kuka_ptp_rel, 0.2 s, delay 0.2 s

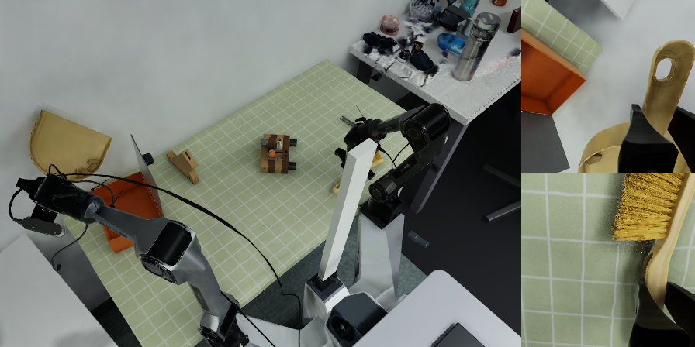R joints 0 74 -18 -16 37 99, 140 -334 29, 2 -16 -99, -100 -6 -1, 22. L joints 25 100 -100 -21 54 -97, 460 456 296, 70 4 -72, 54 62 56, 28. Camera -321 443 1147, 47 -39 -79, -64 -77 0

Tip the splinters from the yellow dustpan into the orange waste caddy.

R: PTP_REL {A1 0.13, A2 0.59, A3 0.11, A4 -0.31, A5 -0.69, A6 0.51}
R: GRIP(10.8)
L: PTP_REL {A1 -0.21, A2 1.78, A3 0.61, A4 1.95, A5 0.51, A6 -0.02}
L: GRIP(16.7)
